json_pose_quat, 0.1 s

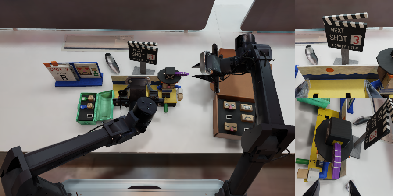R 434 -193 250, 21 78 -59, 94 0 34, 33. L 372 18 249, 95 -1 -30, -1 -100 1, 56. Camera -2 -3 876, 46 -1 -89, 0 -100 1
{"right": {"position": [0.434, -0.193, 0.250], "rotation": [0.193, -0.577, -0.679, -0.411], "gripper": 0.033}, "left": {"position": [0.372, 0.018, 0.249], "rotation": [0.007, 0.806, 0.001, 0.591], "gripper": 0.056}}

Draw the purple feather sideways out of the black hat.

{"right": {"position": [0.437, -0.188, 0.247], "rotation": [0.190, -0.575, -0.679, -0.414], "gripper": 0.032}}
